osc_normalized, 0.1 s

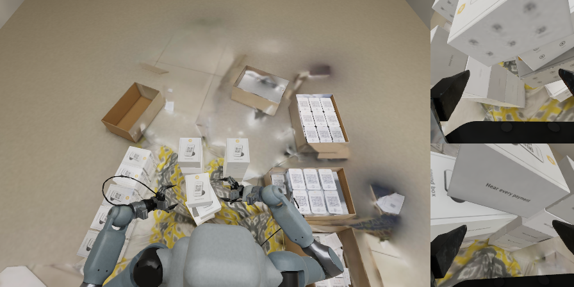R 357 4 409, 20 83 -53, 81 16 56, 101. L 309 229 410, 50 -69 -52, -81 -16 -56, 101. Camera 47 19 1499, 48 2 -88, 7 -100 1

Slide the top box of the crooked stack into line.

[-0.002, 0.039, 0.000, 0.000, 0.000, 0.000, -1.00, 0.015, -0.041, -0.001, -0.011, 0.027, 0.000, -1.00]
